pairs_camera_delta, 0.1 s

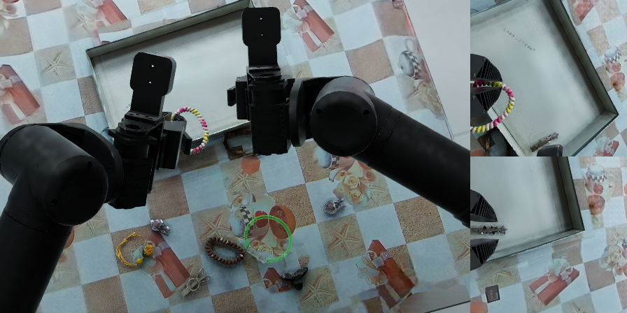R 38 -115 998, -3 -27 96, 100 -8 1, 20. L -98 -51 970, 12 -26 96, 97 22 -6, 6. Camera 1018, 0 -21 -98

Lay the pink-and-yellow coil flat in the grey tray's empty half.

R: position x=-1 y=+1 z=+0 rotation rx=-0.1 ry=-0.1 rz=-0.2 grip=-1 | L: position x=-19 y=-26 z=+9 rotation rx=+0.3 ry=+0.5 rz=+7.6 grip=-6
